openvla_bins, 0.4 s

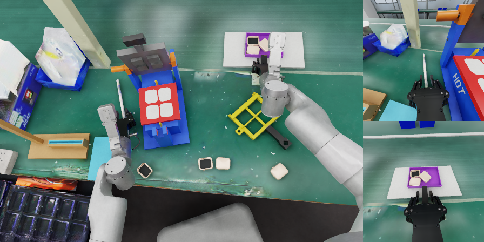R 285 -201 925, 15 -57 81, 99 5 -14, 35. L -204 -24 924, -16 -66 73, 97 -26 -3, 27. Camera 857, -12 -35 -93

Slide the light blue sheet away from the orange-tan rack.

131 189 92 115 111 78 153 120 145 113 114 155 200 218
